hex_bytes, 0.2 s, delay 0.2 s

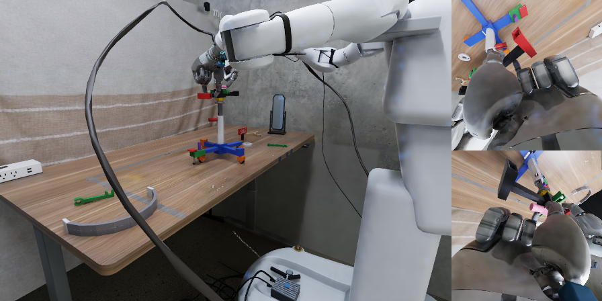R -8 16 1099, -13 90 -41, 88 -9 -47, 28, tips -49 -143 233, -46 -178 233, -20 -142 134, 1 -143 131, 21 -149 123. L -58 52 1011, -1 100 0, -88 -1 48, 26, tips -65 147 218, -64 182 219, -32 149 122, -11 151 120, 9 157 112. Camera 329, 0 27 96, 100 0 0

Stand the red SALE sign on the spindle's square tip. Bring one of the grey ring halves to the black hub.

800800800800800800ABF800800800800800800800800800800800800800800800800800800800800800B56800800800800800800800800800800800800800800800
